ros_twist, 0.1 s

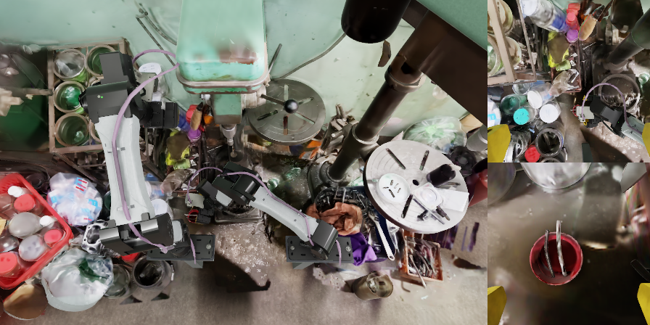R 221 221 102, 3 58 -82, 100 -2 3, 94. L 276 269 704, 51 2 -86, 1 -100 -2, 94. Camera -157 28 1288, 46 0 -89, 1 -100 1

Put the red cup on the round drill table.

right_twist: {linear: {x: -0.001, y: -0.007, z: -0.002}, angular: {x: -0.02, y: -0.01, z: 0.01}}
right_gripper: {position: 0.094}
left_twist: {linear: {x: 0.000, y: 0.000, z: 0.000}, angular: {x: 0.00, y: 0.00, z: 0.00}}
left_gripper: {position: 0.094}
